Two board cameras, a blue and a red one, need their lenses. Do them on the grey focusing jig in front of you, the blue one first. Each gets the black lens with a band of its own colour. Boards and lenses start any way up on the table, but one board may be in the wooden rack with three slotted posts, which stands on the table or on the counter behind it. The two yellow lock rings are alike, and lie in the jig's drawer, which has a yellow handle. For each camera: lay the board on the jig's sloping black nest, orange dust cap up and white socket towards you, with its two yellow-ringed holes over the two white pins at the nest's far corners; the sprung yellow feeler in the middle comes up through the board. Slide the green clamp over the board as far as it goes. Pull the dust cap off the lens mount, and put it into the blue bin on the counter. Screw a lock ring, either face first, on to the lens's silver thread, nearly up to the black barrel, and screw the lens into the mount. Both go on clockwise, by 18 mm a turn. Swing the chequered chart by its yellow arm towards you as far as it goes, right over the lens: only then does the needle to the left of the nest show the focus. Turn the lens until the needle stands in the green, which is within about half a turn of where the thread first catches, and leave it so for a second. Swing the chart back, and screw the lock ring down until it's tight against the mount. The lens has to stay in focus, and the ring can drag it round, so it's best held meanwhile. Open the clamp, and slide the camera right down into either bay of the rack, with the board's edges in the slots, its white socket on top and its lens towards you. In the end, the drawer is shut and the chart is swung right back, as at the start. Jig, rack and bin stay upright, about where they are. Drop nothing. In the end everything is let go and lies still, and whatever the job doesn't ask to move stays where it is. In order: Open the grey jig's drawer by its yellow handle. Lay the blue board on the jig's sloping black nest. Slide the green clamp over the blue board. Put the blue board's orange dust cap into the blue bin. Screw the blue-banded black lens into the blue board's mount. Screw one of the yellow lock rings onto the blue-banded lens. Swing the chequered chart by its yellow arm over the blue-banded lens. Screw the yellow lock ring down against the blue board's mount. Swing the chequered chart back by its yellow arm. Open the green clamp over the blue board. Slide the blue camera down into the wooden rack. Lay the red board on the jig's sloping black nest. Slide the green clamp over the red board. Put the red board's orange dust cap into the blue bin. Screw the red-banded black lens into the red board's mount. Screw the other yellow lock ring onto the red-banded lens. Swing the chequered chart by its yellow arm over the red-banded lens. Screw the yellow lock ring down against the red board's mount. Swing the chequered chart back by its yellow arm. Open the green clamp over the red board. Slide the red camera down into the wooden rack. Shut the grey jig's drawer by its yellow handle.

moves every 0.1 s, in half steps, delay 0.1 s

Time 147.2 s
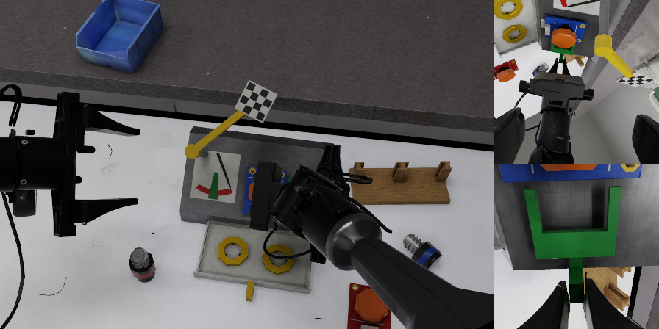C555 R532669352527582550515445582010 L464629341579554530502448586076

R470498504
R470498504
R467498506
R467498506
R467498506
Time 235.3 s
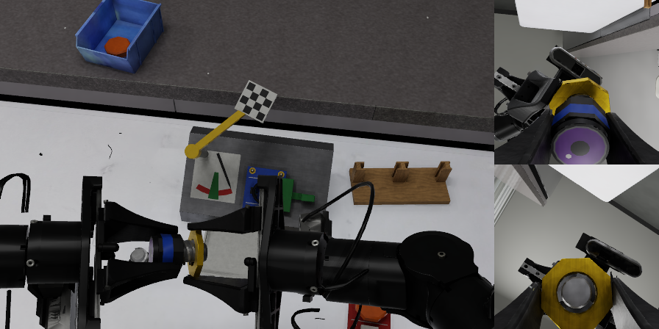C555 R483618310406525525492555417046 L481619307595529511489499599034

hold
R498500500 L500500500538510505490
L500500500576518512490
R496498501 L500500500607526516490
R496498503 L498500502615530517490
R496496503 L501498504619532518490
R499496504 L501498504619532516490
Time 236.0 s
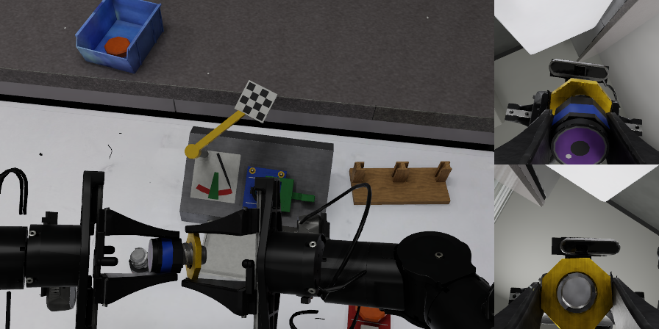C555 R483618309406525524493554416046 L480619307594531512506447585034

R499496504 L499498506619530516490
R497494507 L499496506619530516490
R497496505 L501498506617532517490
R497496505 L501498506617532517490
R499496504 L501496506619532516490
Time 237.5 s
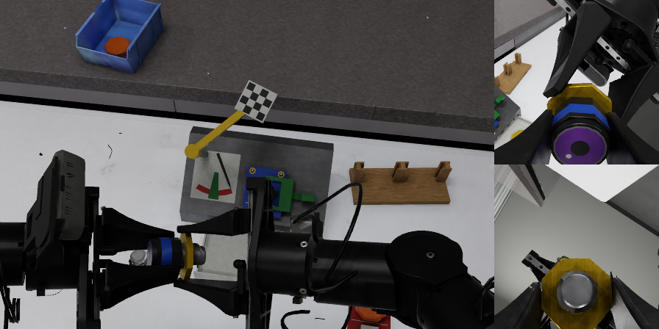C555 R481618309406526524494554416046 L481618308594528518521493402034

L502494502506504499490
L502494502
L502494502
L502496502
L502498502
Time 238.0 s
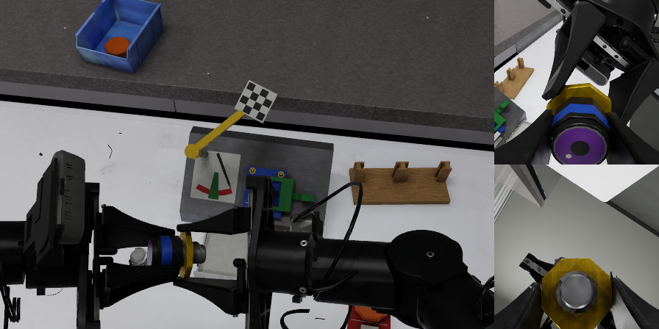C555 R481618309406526524493555417046 L481617308594527518519497402034

L502498500
hold
hold
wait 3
R500500498500500500518
R500500498500500500518
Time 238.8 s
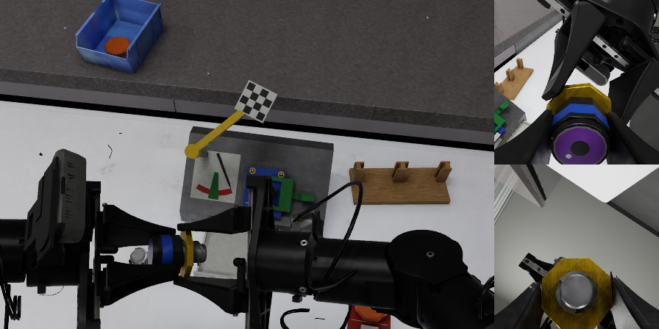C555 R481618309407526525493555417046 L481617308595527517519498402034

R502500498500500500516
hold
L499502506
L499502506
L499502504
L499502504
L499502504
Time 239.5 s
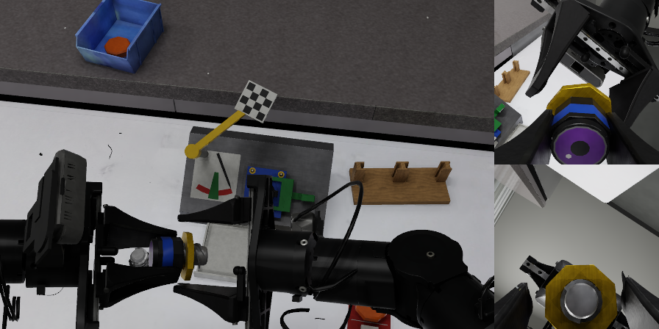C555 R481618309407526525493555417062 L481617307595526516517497401034

L499502504
hold
R515500493
R528500489500496498500
R541494488 L502522491499506516490
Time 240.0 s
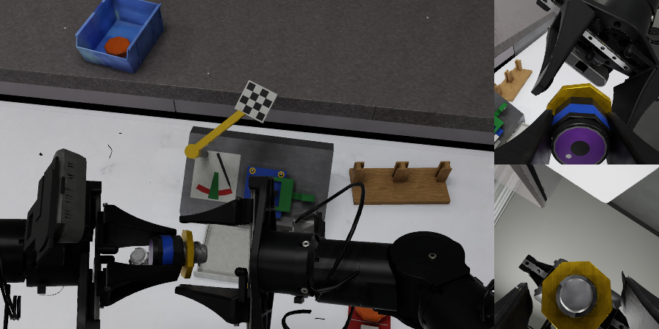C555 R481618309407526525493555417062 L481617308595527517518498402034

R546492485 L503544485496514531490
R541490488500500498500 L503562485492518544490
R531490492500502500500 L504572489491520549490
R518496497539490491500 L502572498491516551490
R508502499576478480500 L499572504494512552490
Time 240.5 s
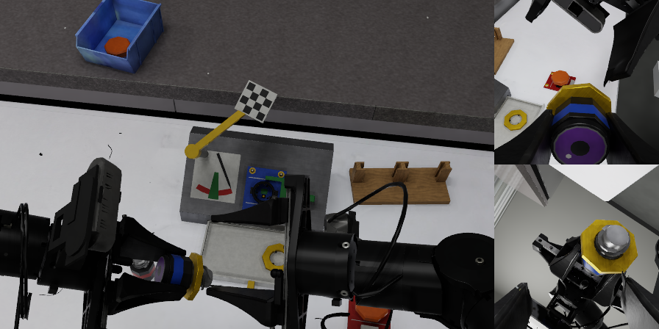C555 R490614307407525526493557418062 L483625305588547505508496400034

R504506499607470472500 L493568516497508551490
R502508500618468468500 L490564524501504551490
R502508502620466467500 L488558533505502550490
R500508502620466467500 L489554541510500551490
R500508502620466467500 L489550551516498550490
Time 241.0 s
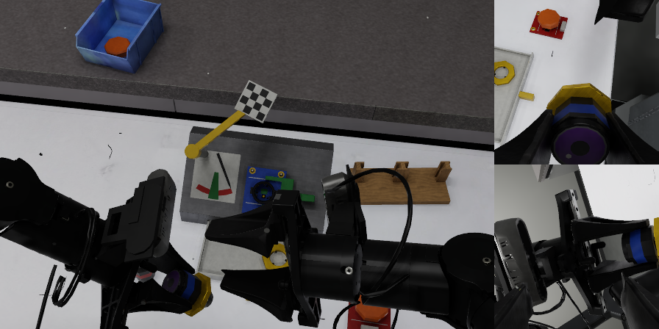C555 R490613305406524523519595476062 L483637307568573495501493400034

R501508504620466469500 L488546557521496549490
R501506506620466469500 L490538565527494546490
R500506508620466469500 L493532572533494545490
R512532512584472462500 L499522582538492542490
R523558514550480454500 L503514591544492539490
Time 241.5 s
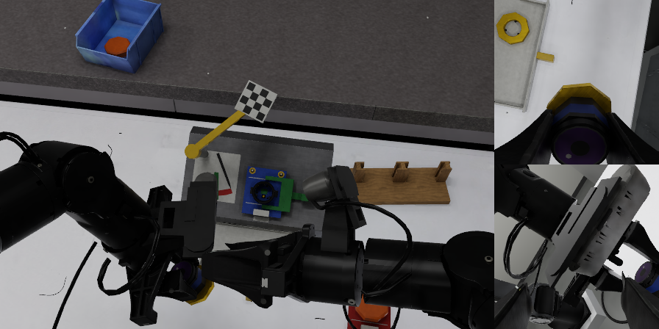C555 R490614304406526521533579552062 L483646313543590499501498400034

R539578521523490449500 L512502597551490533490
R546584530515496448500 L517492603556492528490
R556582540514500446500 L528478605561494523490
R564578547514502446500 L535468607565496520490
R548556540509504464500 L524464585553498512490
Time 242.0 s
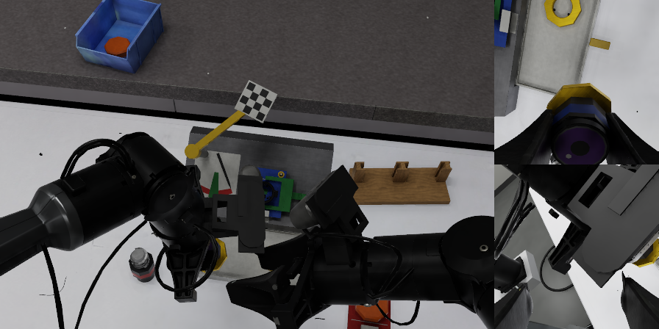C555 R498628305417552518546547575062 L488652327517596521503521402034

R553552543509506464468 L532454584554500506490
R560552548513508461468 L543444588560502505490
R551542545510508468480 L539442578555504502490
R558542550512508465500 L544440571553504500490
R568544556515508461500 L549438566552504496490
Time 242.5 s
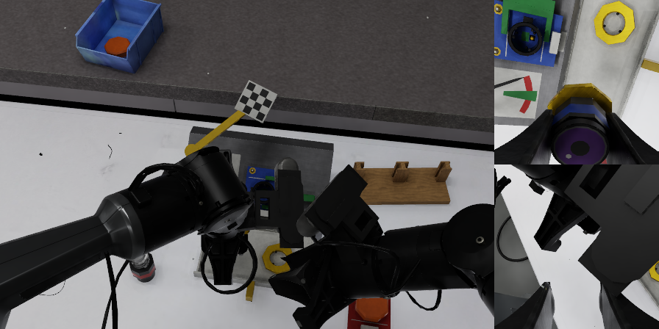C555 R507636308430568521553531579031 L495652335508592539504539408034

R561538552514508467500 L544438559546506495490
R568538556516508464500 L536442548540508495490
R573536562519508460500 L530446541533508494490
R566532559518508464500 L525444538531508492490
R573532562519508462500 L518440539527472469490
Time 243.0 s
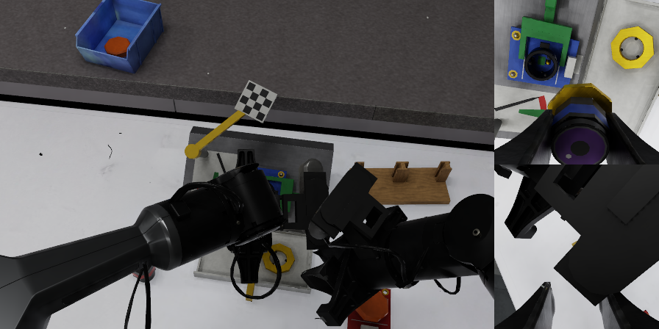C555 R519644314447581525557512581031 L502654339506587548505548412034

R580532566523508461500 L510436541523438447490
R570524560520506466500 L508434541523440449490
R575524565524504463500 L506434542522430443490
R582524568525502459500 L504434542519420437490
R571518562524502465500 L502434542521436447490
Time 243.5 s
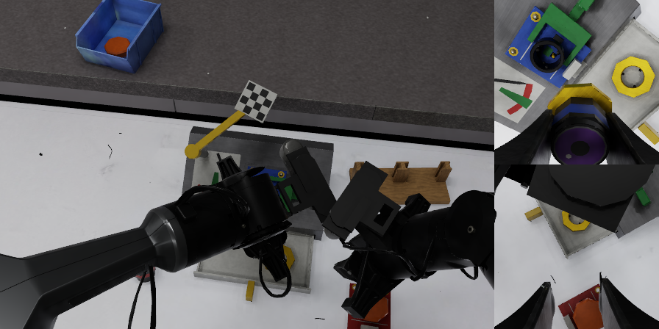C555 R530649320464588531557495582031 L503654339504587549554539425034

R575518565526500463500 L502434540519428441490
R582518570529496458500 L500434543518418435490
R569512562526496465500 L500434543521436447490
R573512566527492460500 L501436547526468467490
R578514567528488456500 L502440553532496484490
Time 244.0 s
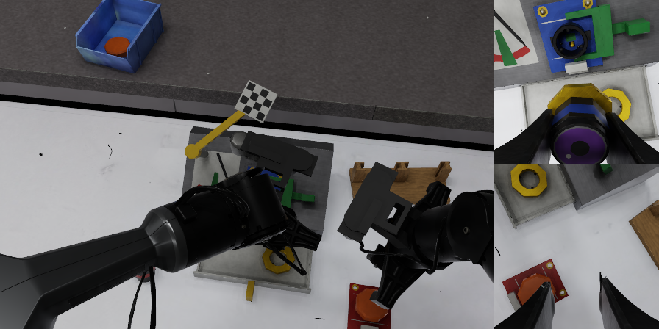C555 R542654326480591537552478582031 L503655339504588548594513470034

R585514574531484449500 L501448557531506492490
R583510572531480449500 L499452557532508496490
R564504559527484460500 L498452553530510496490
R553502555524482465500 L497452551530510498490
R546500552522482467500 L497452549528510499490
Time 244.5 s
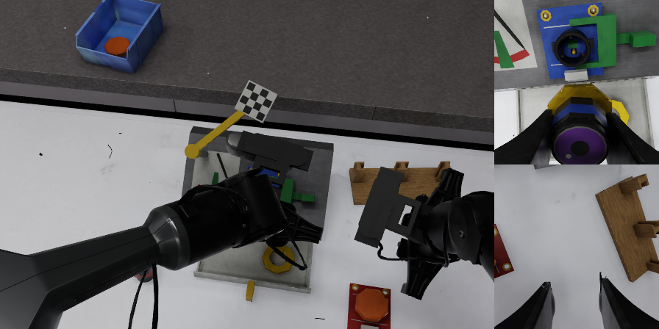C555 R553658333497590544539461584031 L503656341504587549596510474034

R544498551522482467500 L497454549528510499490
R539496548523482471500 L499452549528510499490
R530492541520486478500 L499446547530510496490
R524494538519488480500 L498440545530510496490
R522496539517488481500 L500436545530510496490
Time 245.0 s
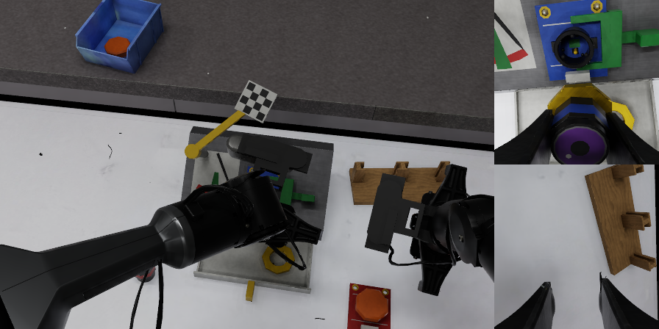C555 R560661336505588547527453584031 L503659342503587548596511474034

R522498539517486481500 L498436543530512496490
R522500539517486483500 L498436543528512497490
R521498537517486483500 L498436543528510497490
R519494535515488485500 L497440537526510499490
R514490532516488487500 L497450529522508500490
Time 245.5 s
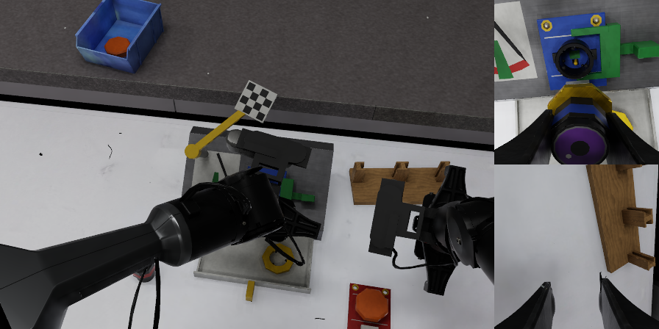C555 R562663338508588548522452585031 L503657344506585552596510473034

R510486533516490489500 L496466521517506503490
R510484533516490489500 L497484515511504504490
R508484531517490491500 L496496509505502503490
R508484531517490491500 L499500504
R508486529515492491500
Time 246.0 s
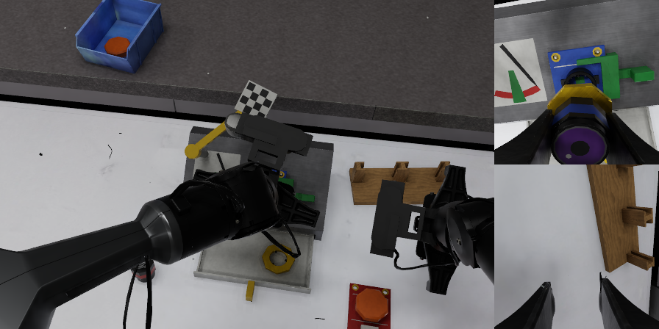C555 R563663339508587549520451585031 L503652347507581558595512471034

R506488521511494492500
R503492514507496497500
R500494508
R499496504
hold
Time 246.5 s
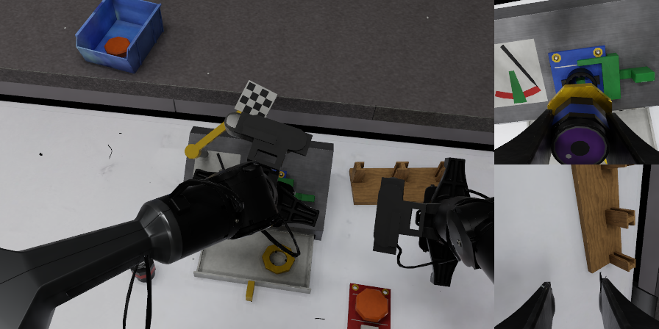C555 R564662342510584554514446583031 L503652348507581558595512471034

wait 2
L500504502
L503506506498500500490
L504510509
L505514513
L507518513
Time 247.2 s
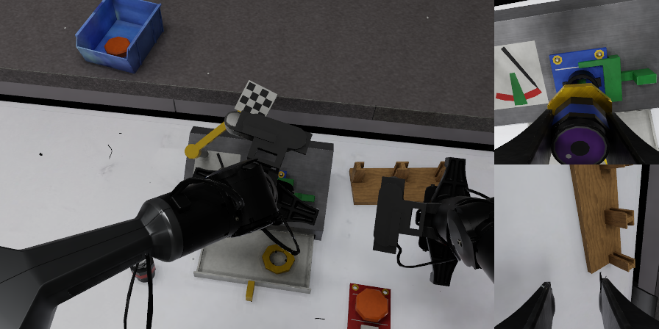C555 R564662342509584554515445582031 L503652349507581558595513471034

L508518513
L508512509
L505512507
L505514507
L505516507498500500490
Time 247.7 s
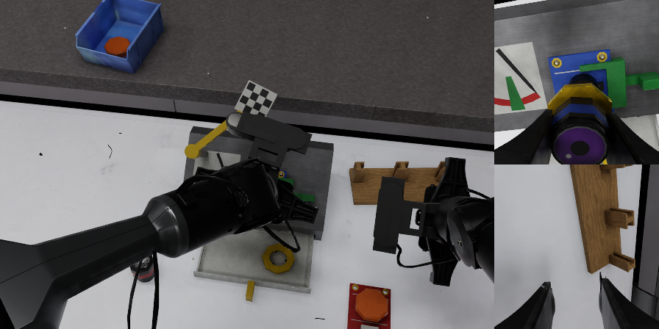C555 R564662342509584554515445582031 L503655350507581558595513471034

L505514505
L503508504
L502502502
hold
hold
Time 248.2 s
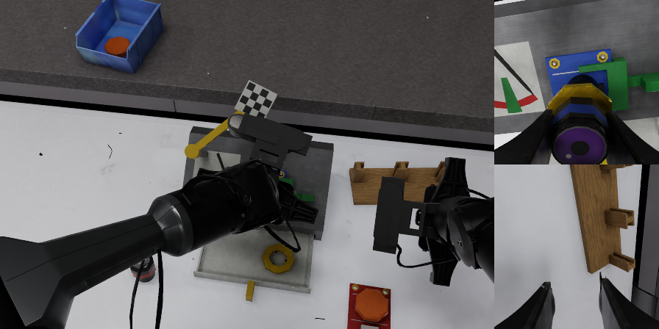C555 R564662342509584554515445582031 L503657351506582558595513471034

hold
hold
hold
hold
hold
hold
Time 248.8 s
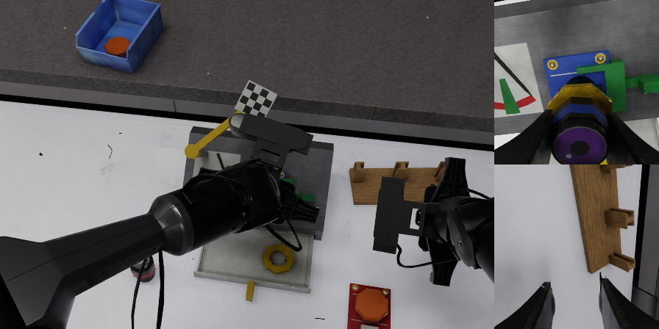C555 R564662342509584554515445582031 L504657351507582557595513471034

L502502498
L503502493
L501504496
L500504500
L498506502
L500508502
L501506504
L501506504
L503506506
L503506506
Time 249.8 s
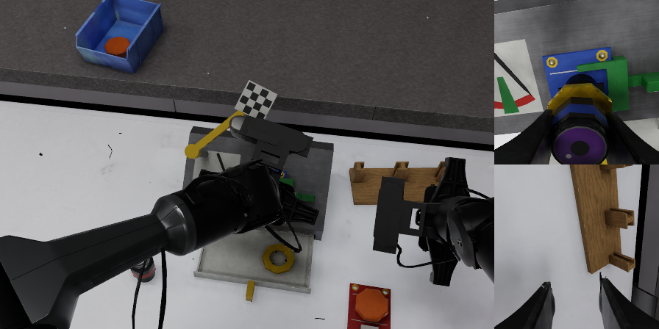C555 R564662342509584554515445582031 L504658351506582557595513471034

L505504505500490490490
L505504505499478482490
L503504506498470476490
L501504506497468474490
L501504506497468474490
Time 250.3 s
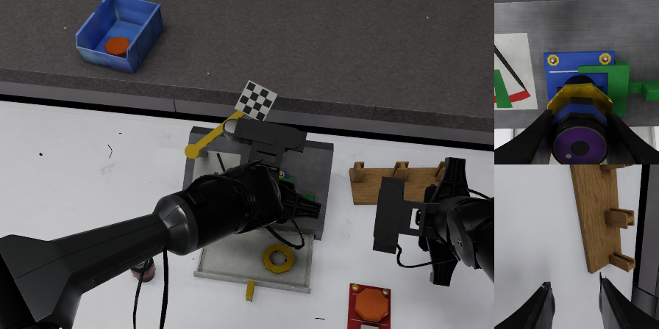C555 R564662342509584554515445582031 L504659352506582556598505482034

L501506506498468476490
L501506506499478484490
L499506506500488490490
L499506506
L499506506
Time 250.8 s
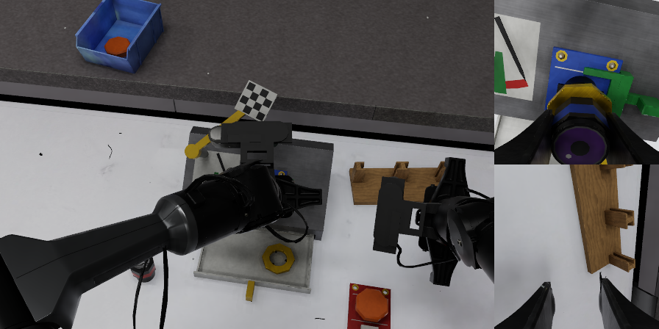C555 R564662342509584554515445582031 L504659352506583556600494499034

L499506506
L499506506
L499506504
L499506504
L501506504
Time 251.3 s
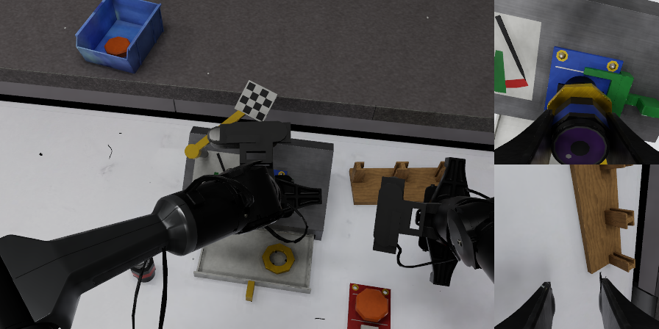C555 R564662342509584554515445582031 L504659352506583556600493499034

L501506504
L499506504
L501506504
L501506504
L499504504505516513490
L499504504507532525490
L498496498508544533490
L495488493507548535490
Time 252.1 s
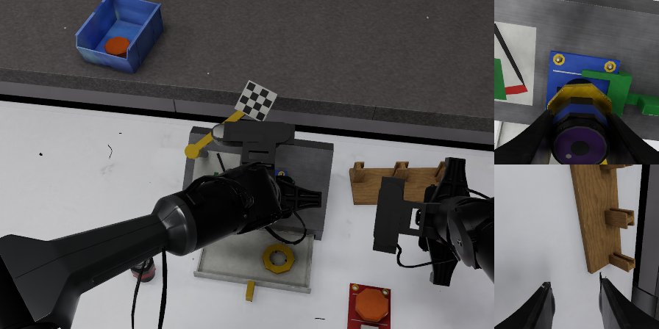C555 R564662342509584554515445582031 L504659352507582557600499491034

L496486489503534528490
L498486488501522518490
L498486488500510508490
L498486488499504504490
L497488493
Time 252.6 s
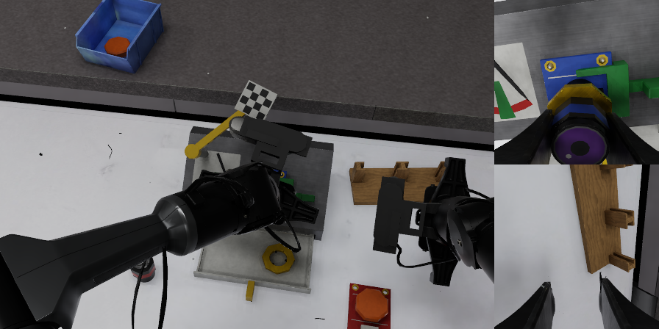C555 R564662342509584554515445582031 L504659353507581558595512471034

L495488495
L495490497
L497492496
L496494499
L498496500
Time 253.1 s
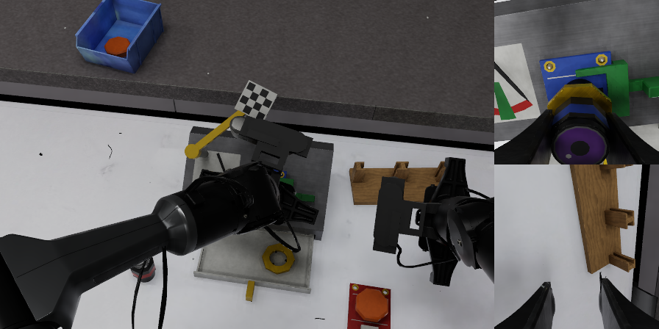C555 R564662342509584554515445582031 L504659353507581558595513471034

L498498500499488492490
L498498500497476484490
L498500500494468479490
L496500501494466477490
L496502503494466477490
L496504503494464477490
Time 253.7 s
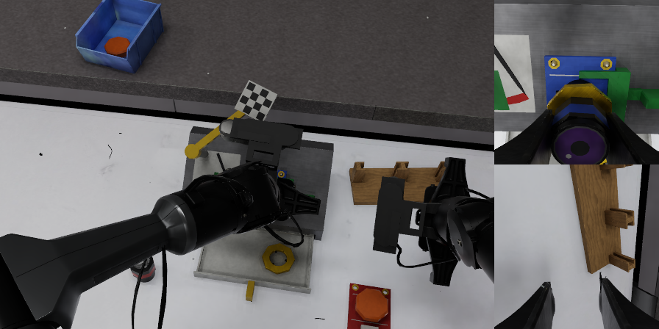C555 R564662342509584554515445582031 L504659353507582557599502486034

L496504503495476485490
L494504503499486492490
L494504503500494498490
L496504503
L496506503
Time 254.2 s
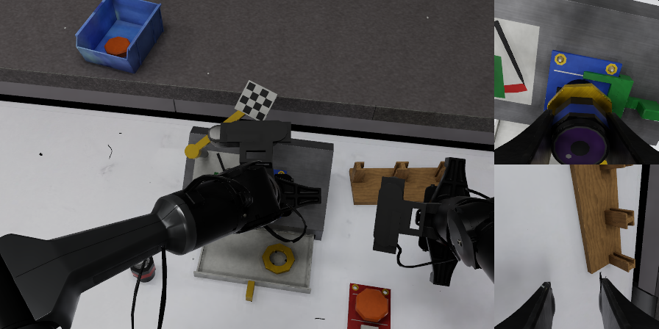C555 R564662342509584554515445582031 L504659353507582557600493498034

L494506503
L494504503
L494504503
L496506503
L496504503
L496504503
L496504503
L494504503
L496504503504522520490
L496504501507548537490
L498504502510568551490
L498506502511574557490
L500504502511576559490
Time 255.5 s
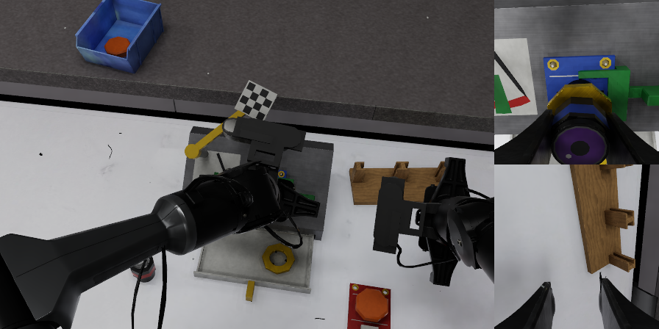C555 R564662342509584554515445582031 L504659353507581558596510474034

L500504502511576559490
L500504502509576559490
L500504502509576559490
L500504500509576559490
L500504500511576557490
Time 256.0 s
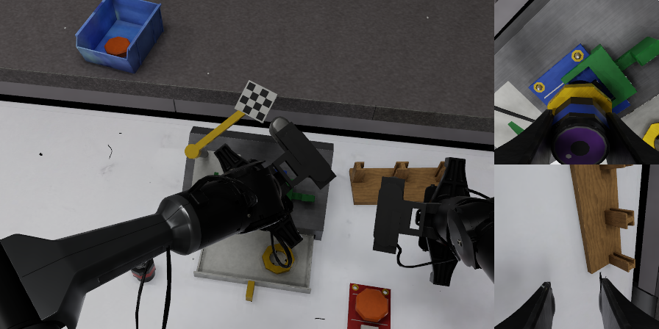C555 R564662342509584554515445582031 L505660353508580559565541435034

L500502500511576557490
L500502500511576557490
L500502500511576559490
L500502500511576559490
L500502500509576559490
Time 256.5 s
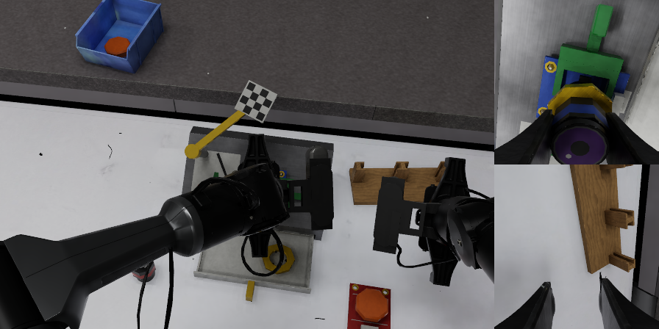C555 R564662342509584554515445582031 L506660353510580559505559419034

L500502500509576559490
L500502500511576559490
L500502500511576557490
L500502500511576557490
L500502500511578559490
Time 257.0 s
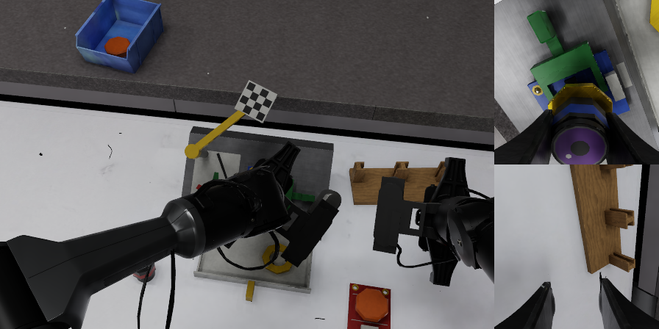C555 R564662342509584554515445582031 L506661353511581558438552441034

L500502498511578559490
L500502498511578559490
L500502498508554541490
L500500498504530522490
L500500498501510508490
